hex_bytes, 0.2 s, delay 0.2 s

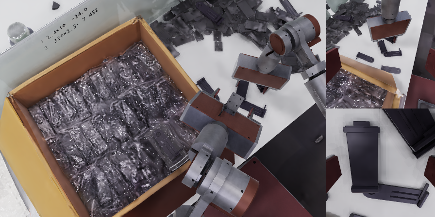R 287 1065 416, 0 100 0, 96 0 -28, 84. L 162 771 258, 37 71 60, 85 1 -53, 84. Base. Camera 1102, 0 95 30, 100 0 0

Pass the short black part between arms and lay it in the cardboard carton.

8007E88147FB7F87FC4E5800800800800800800000800800800
